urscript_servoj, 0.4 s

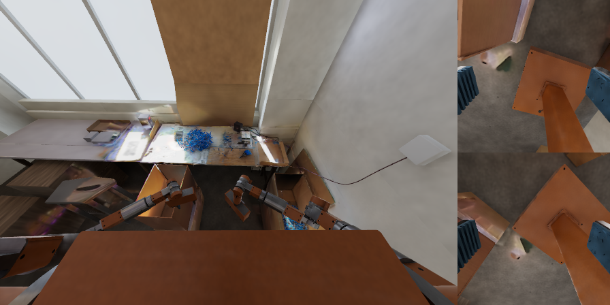R joints 133 -92 -155 -71 37 94 111, 313 -41 144, 1 -1 -100, -77 -64 0, 88. L joints -101 -70 147 -101 -20 90 -75, 359 277 143, 0 0 -100, 30 -95 0, 88. Torso joints 425. Base. Camera 60 0 985, 66 0 -75, 0 -100 -1
servoj([2.3287, -1.6128, -2.7018, -1.2385, 0.6489, 1.6397, 1.9327]) # right
rq_move(0) # right
servoj([-1.7571, -1.2252, 2.5609, -1.7676, -0.3433, 1.5779, -1.3023]) # left
rq_move(0) # left
set_torso([0.425])
set_base([0.000, 0.000, 0.0000])

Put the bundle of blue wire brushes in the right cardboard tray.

set_base([0.020, -0.004, 0.0000])
